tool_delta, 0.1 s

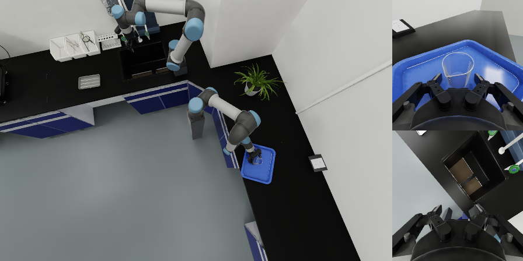R -500 1026 957, -1 100 0, 40 0 92, 85. L 567 1441 57, 53 57 -63, -76 0 -64, 85. Camera 1468, 0 97 24, 100 0 0

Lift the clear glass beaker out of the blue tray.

R500500500 L501501501500500500496
